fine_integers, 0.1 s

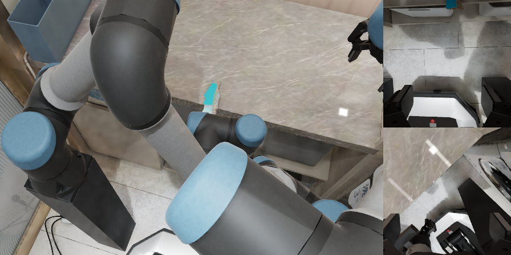R 329 -339 314, -2 -1 -100, -67 -74 2, 85. L 227 -118 -112, 10 6 -99, -2 -100 -6, 66. Camera -219 -115 947, 44 14 -89, 30 -95 0
32871,-33868,31434,29167,-11328,-199,8493,22715,-11841,-11157,-30759,383,-1548,6568

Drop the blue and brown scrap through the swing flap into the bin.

32863,-33864,31422,29167,-11329,-204,8493,22641,-12353,-12577,-30735,401,-1710,6600
